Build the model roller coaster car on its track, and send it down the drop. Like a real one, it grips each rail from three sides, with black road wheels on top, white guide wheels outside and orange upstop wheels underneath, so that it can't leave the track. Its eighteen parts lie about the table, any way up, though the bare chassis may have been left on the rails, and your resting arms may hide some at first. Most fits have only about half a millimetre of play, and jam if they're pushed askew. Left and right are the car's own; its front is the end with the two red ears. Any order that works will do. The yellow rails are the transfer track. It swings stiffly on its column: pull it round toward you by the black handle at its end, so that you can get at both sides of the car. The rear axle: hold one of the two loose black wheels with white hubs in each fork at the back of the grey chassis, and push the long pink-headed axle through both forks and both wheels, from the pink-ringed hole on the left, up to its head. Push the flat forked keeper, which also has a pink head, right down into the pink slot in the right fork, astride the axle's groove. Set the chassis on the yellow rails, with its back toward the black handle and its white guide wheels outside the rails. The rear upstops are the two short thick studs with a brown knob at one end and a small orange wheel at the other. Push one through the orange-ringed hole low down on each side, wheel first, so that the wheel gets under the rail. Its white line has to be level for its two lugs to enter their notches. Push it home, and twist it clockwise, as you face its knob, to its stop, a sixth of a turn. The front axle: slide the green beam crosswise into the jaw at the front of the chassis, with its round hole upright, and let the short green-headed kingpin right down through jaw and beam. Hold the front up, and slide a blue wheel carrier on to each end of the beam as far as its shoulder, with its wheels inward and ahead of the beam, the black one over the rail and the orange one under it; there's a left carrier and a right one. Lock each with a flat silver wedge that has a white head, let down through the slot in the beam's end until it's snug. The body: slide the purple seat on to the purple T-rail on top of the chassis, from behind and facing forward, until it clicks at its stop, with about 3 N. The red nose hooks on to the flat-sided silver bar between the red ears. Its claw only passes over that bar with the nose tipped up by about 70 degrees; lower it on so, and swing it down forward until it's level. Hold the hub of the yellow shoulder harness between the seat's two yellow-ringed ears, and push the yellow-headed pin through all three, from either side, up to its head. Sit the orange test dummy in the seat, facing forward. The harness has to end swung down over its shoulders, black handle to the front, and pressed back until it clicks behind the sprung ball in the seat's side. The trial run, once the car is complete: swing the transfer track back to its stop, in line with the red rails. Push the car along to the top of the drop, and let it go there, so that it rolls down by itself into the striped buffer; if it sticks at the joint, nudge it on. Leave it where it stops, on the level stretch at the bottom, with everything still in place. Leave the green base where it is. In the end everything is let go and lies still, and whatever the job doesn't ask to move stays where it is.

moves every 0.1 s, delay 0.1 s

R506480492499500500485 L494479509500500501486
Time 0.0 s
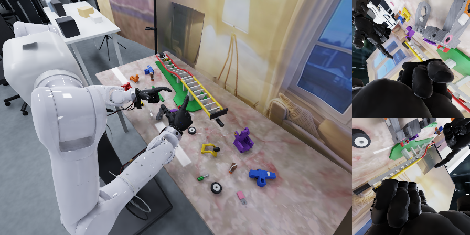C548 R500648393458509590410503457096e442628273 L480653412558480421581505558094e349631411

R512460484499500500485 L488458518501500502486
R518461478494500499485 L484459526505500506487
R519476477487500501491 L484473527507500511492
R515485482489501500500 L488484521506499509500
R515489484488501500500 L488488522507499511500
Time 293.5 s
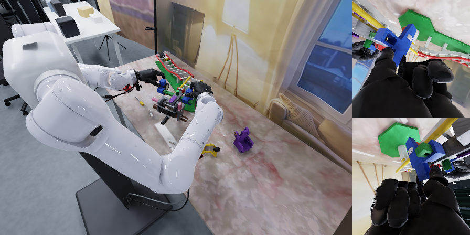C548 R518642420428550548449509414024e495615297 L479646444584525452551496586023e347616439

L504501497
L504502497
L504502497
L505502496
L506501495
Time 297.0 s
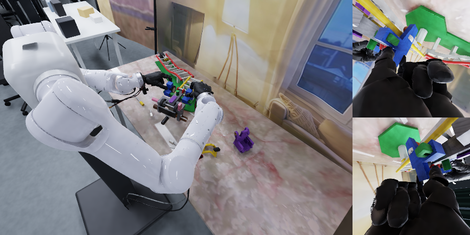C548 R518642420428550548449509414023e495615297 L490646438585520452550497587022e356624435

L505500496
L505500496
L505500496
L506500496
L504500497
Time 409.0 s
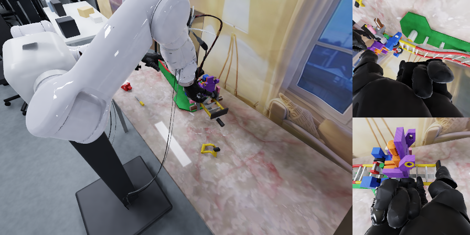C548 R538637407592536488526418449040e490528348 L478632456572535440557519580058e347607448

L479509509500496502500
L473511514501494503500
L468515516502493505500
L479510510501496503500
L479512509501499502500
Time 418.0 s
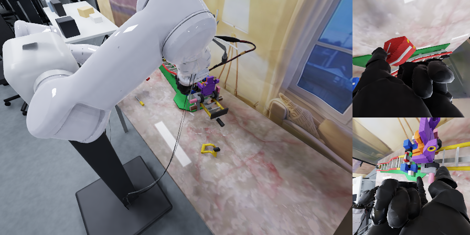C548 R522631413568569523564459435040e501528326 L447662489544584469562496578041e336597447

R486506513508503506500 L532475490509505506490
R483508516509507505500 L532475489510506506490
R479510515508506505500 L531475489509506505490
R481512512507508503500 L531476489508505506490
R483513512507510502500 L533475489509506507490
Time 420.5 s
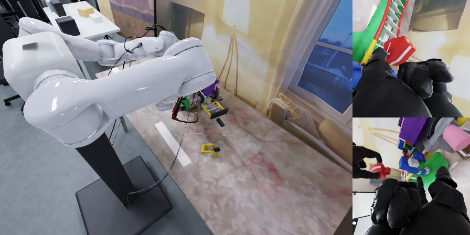C548 R509652427571568517522502402040e508557339 L517627461485593534590499544040e417604446

L518506483
L515504487501501500490
L515504489
L514504487501501501490
L511503490
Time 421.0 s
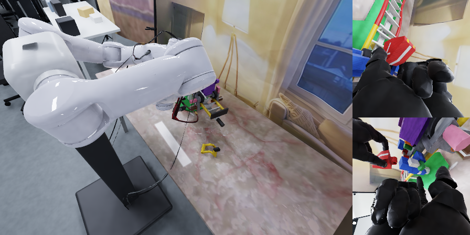C548 R509652427571568517522502402040e508557339 L525630454484592536590500543040e424603440

L509502492
L507502494
L507501495
L507501495
L506501495501501500490
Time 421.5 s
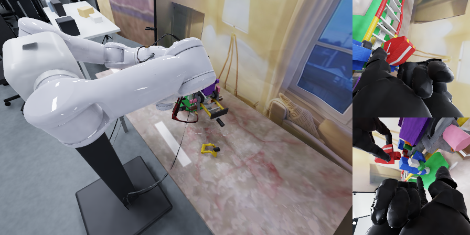C548 R509651427571568517522502402040e508557339 L529631451483592536591500542040e428602436

L506501495
L504500496
L502499498
hold
hold
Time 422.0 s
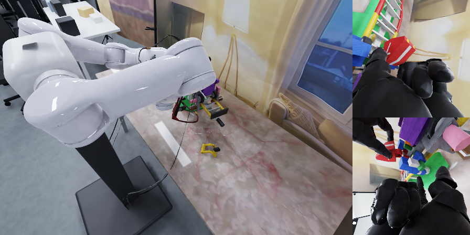C548 R509651427571568517522502402040e508557339 L530632449483591537591500542040e429602435

hold
L500501500503500495490
L499503500506500490490
L497508498503500494490
L497509498
L498503499499500501490
L497502499499500503490
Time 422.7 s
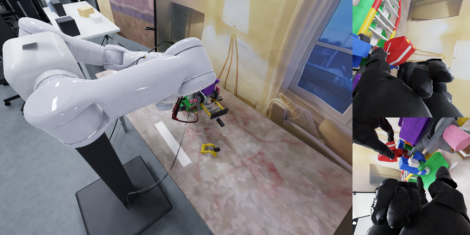C548 R509651427571568517522502402040e508557339 L530633449491591541590490542040e427604436

L499501499498500504490
L501500500498500504490
L502500501498500504490
L502501502498500504490
L501501501
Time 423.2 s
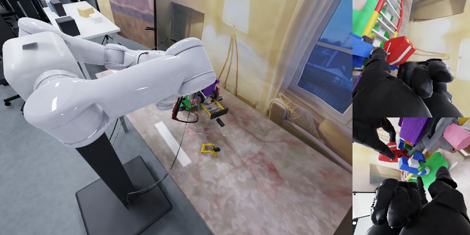C548 R509651427571568517522502402040e508557339 L530634449485591539591497542040e428603435

L501501501
L501502500
L501503500
L501502500
hold
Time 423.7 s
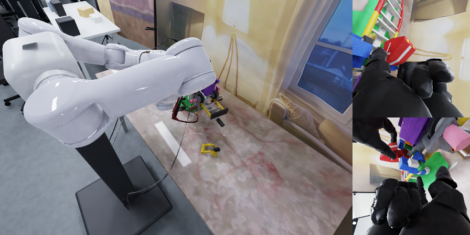C548 R509651427571568517522502402040e508557339 L531635449484591538591499542040e429603434

hold
hold
L500503500
L500505500
L500507500
L499507499
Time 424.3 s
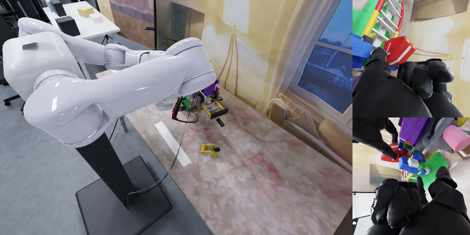C548 R509651427571568517522502402040e508557339 L531636449484591538591499542040e429603434

L499504499
hold
hold
hold
L499501502493500496490
L498501504486501493490
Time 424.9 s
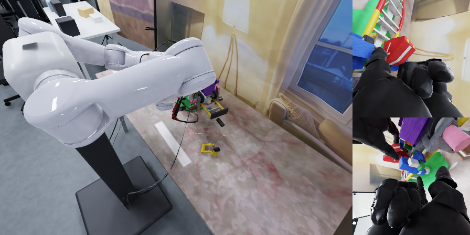C548 R509651427571568517522502402040e508557339 L531637449485592537591498542040e428604435

L496502508483500492490
L496502509484499492490
L496502508484500493490
L496503508484500493490
L496503509484499493490
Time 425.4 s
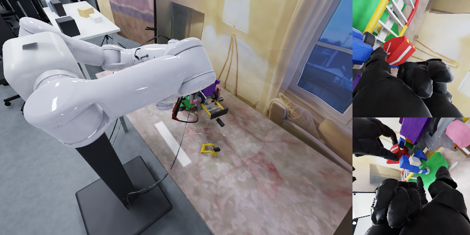C548 R509651427571568517522502402040e508557339 L530638451500600506591498541040e420608440

L496503508483499493490
L496503508483499493490
L496503508484499493490
L496503508484499492490
L496504508484500492490
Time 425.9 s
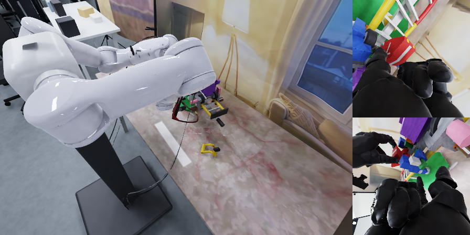C548 R509651427571568517522502402040e508557339 L529639453512597478591498542040e413611443

L496504508484500493490
L497505507484499493490
L497505507484499493490
L497505507484499493490
L498505508484499493490
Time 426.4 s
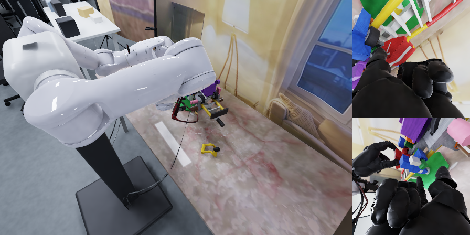C548 R509651427571568517522502402040e508557339 L528641455524584451591498541040e408615443

L498505507484499493490
L498503506490499496490
L499501504497499499490
L500500502
hold
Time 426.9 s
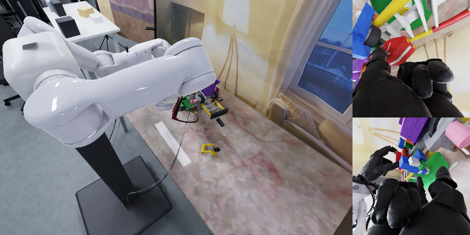C548 R509651427571568517522502402040e508557339 L527643456530572438591499542040e406616442

hold
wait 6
L500500500500500499514
L500500500500500499512
L500500500500500500505
hold
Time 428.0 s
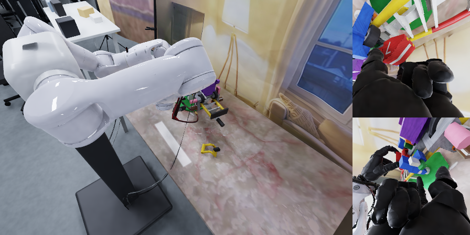C548 R509651427571568517522502402040e508557339 L528643457531572438590498543048e406616442

hold
hold
L497493505500500500506
L495487510500500500506
L492479518501500499508
L491475521501500499506
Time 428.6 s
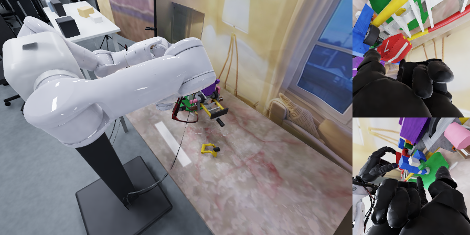C548 R509651427571568517522502402040e508557339 L526640459530572437590499543054e405616444

L494483514
L499492505
L500500499
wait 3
R501478498500502500496
R502455496500503501500
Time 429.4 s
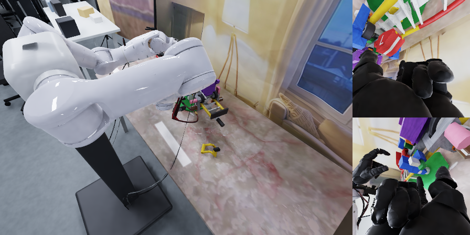C548 R509651426571568516521501402040e508556338 L524634464531572438590498543058e404614446

R507458492500508505500
R512475485499514508500
R513489481499516509500
R512494481499515509500e507504479
R512497480499515510500e507506479
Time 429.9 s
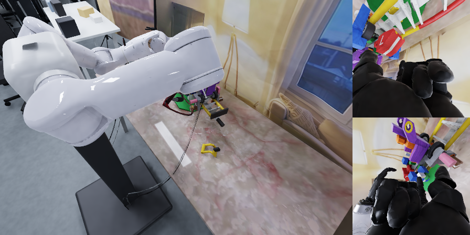C548 R515637418563577498497500400039e510548327 L524635464531572438590498543058e404614446

R512499481499516510500
R512498481498516510500
R512498481498516510500
R514497482499516509500
R515497482499516509500
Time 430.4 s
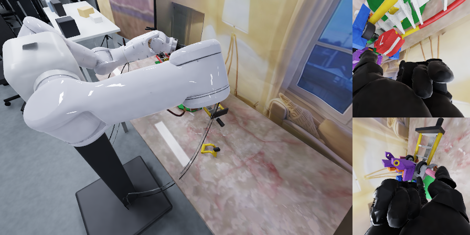C548 R521637408546587480470494405039e512549319 L524635464531572438590498543058e404614446

R515497481499516509500
R515497482499516509500
R515497482498516509500
R516497482498516509500e502508485
R516497481499516509500e502509485
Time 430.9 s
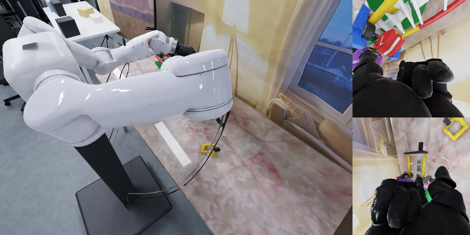C548 R528637398522591466446483418039e513550312 L524635464531572438590498543058e404614446

R515499481499516509500
R515499481498516509500
R515499481499516509500
R516500480499516509500
R516500480498516510500
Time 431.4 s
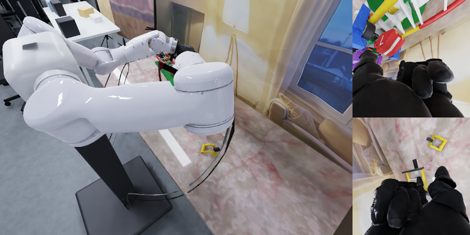C548 R536636388495592461428470437039e513553307 L524635464531572438590498543058e404614446

R516500480498517509500
R516501480498517509500
R516502480498516509500
R516501480498516509500
R516501480499517509500e501511494
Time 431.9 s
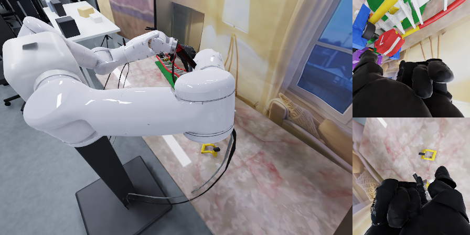C548 R543637377468587463420454462039e513555304 L524635464531572438590498543058e404614446

R516501480499517509500e501511495
R515503480498517510500
R516502480498516510500
R516502480498516510500
R515502480498517509500
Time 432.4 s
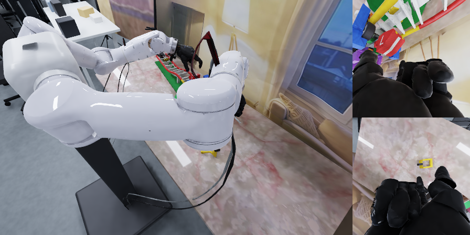C548 R550637367443578474422439487039e514558302 L524635464531572438590498543058e404614446

R515503480498517509500
R515503480498516509500
R516511479498516509500
R516518480498516510500
R510528485498511507500
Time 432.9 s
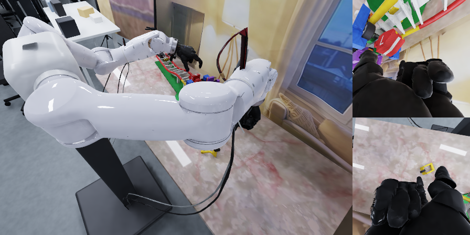C548 R558640356425566492434426511039e514563305 L524635464531572438590498543058e404614446

R505535492499506503500
R501538496499504502500
R500524497
R499524499
R500532501
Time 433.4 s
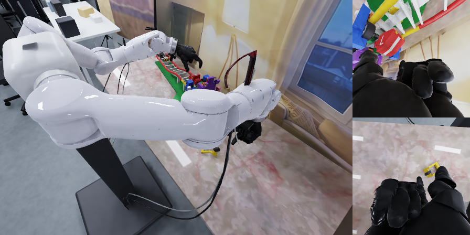C548 R561654353422562498438423518039e515571311 L524635464531572438590498543058e404614446

R498537500
R498526499
R498521500
R499520501e496518508
R498519500e496517508
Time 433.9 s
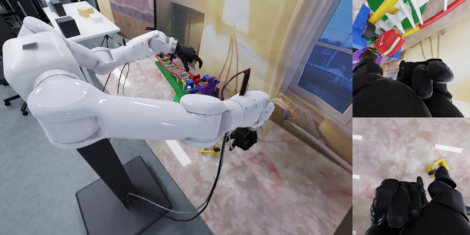C548 R561667353422563498438424519039e514578316 L524635464531572438590498543058e404614446

R497516501
R498513501
R498510501
R499509501
R499508501
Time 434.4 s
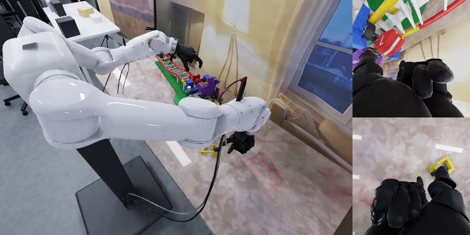C548 R561674353422562498439423519039e512584319 L524635464531572438590498543058e404614446

R499508501
R499508501
R499506501
R498503501
R499501501
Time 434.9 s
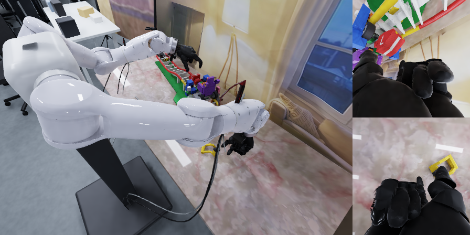C548 R561677353422562498439423519039e512586321 L524635464531572438590498543058e404614446

hold
hold
R498501501
hold
hold
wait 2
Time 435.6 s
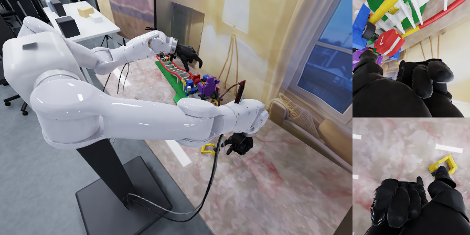C548 R560677353422562498439423518039e512586321 L524635464531572438590498543058e404614446

R493507505
R487512509
R485513510
R492508505
R493507504500499501495
R493507506500499501495
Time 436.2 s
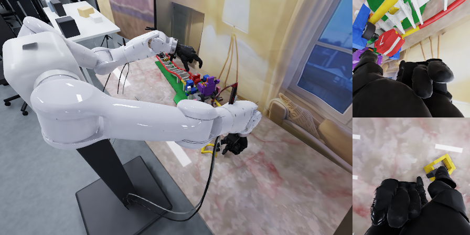C548 R556681356422562498439423519037e511587321 L524635464531572438590498543058e404614446

R493507506
R494505505
R495504503
R495504503
R495504503
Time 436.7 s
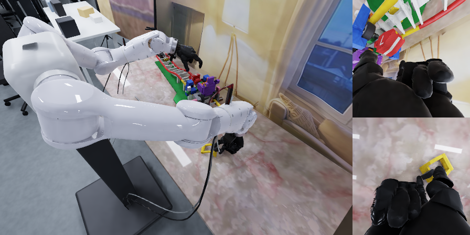C548 R553684359421561498439423518033e511589322 L524635464531572438590498543058e404614446

R495504504
R496503503
R498502502500500500476
R499501501500500500476
R499500501500500500493
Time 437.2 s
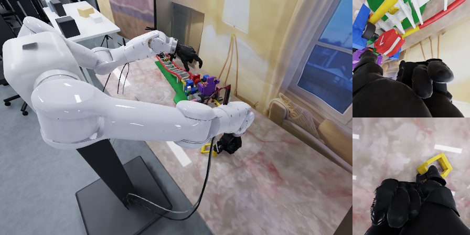C548 R552685360421561498439423518018e510589322 L524635464531572438590498543058e404614446

R499500500500499500493
R499500500500499500493
hold
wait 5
R502483498
R504465497
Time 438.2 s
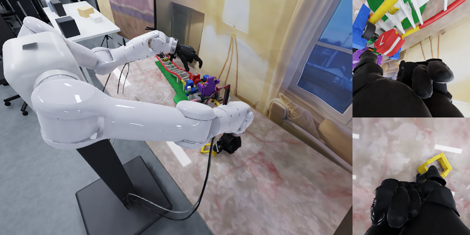C548 R551684359421561497439422518017e511588320 L524635464531572438590498543058e404614446

R506449499
R503443501
R498446504501494499490
R494451506501489499490
R489467508501484500490
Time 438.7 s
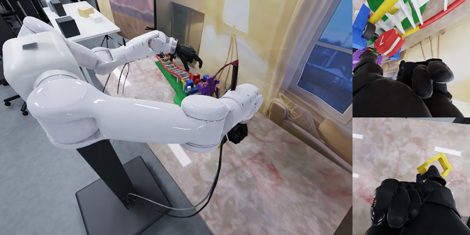C548 R551661359421561493438423515017e514575311 L524635464531572438590498543058e404614446

R489482509501482500490
R487493508500482500490e500500499
R487496508500481499490e500502500
R485497510501481501490
R486498509500481501490
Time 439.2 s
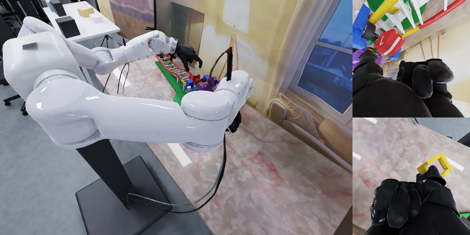C548 R544654363429561466437423492017e515571309 L524635464531572438590498543058e404614446

R487497510500482499490
R486498510500481499490
R486498509500481500490
R487498509500481500490
R487498508500481500490
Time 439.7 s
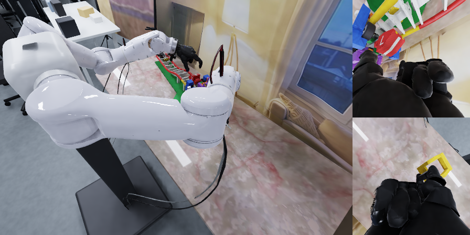C548 R538653367443562446442423473017e515570310 L524635464531572438590498543058e404614446

R486498509501481500490
R486499509501481500490
R487499508500481500490
R487499508500481500490e500504503
R486500509500482500490e500505502
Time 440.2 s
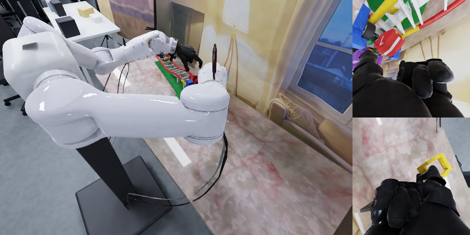C548 R532652371468562428456423453017e515569312 L524635464531572438590498543058e404614446

R485501509500482500490
R485501509500481500490
R485501509500481500490
R486501508500481500490
R486501508500481500490
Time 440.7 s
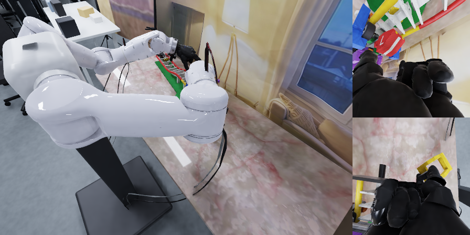C548 R525653374491562422472423442017e515570314 L524635464531572438590498543058e404614446

R487501508500481500490
R486501508500481500490
R486502508500481500490
R486507508500481500490
R485512508500482500490
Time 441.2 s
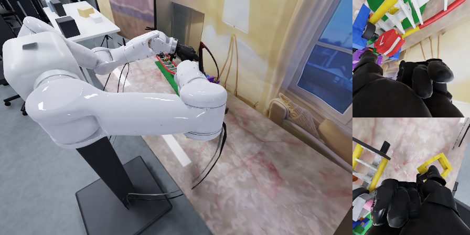C548 R519654378519562424494424436017e515570316 L524635464531572438590498543058e404614446

R488524505500487501490
R492533503500492501490
R495535500499495501490
R496521499499497501490
R498517499
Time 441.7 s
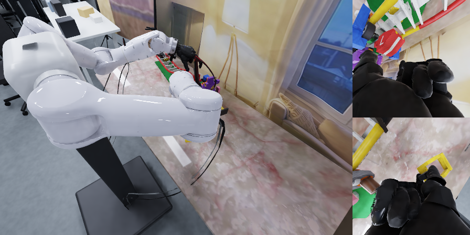C548 R515666381533563429506424436017e514576319 L524635464531572438590498543058e404614446

R500518501
R499519500e498503509
R500515500e499500508
R503510500
R502508500
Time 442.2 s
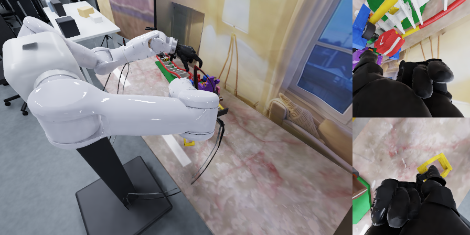C548 R514674381533562429507424436017e513579321 L524635464531572438590498543058e404614446

R500508500
R500508500
R501508501
R501508501e499499507
R500505500e500496507
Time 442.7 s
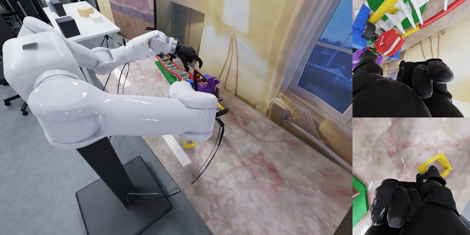C548 R514678381533563429507424436017e513581322 L524635464531572438590498543058e404614446

R502501500
R502500501
hold
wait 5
R501504501500501499490
R501508501
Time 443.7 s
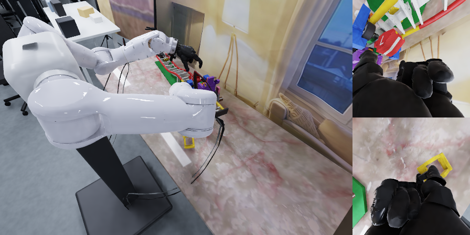C548 R515679381533562429506424436017e512580324 L524635464531572438590498543058e404614446

R500510499501501500490
R500509499
R501508499500502500490
R501508499
R499508499
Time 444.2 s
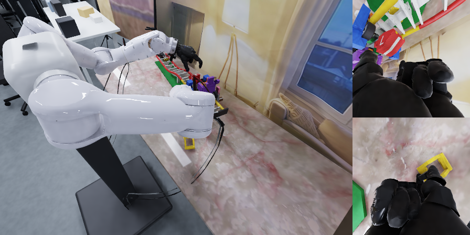C548 R516683381532563429504424435017e512582325 L524635464531572438590498543058e404614446

R499506499
R499503499
hold
hold
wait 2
R499501499500500500515
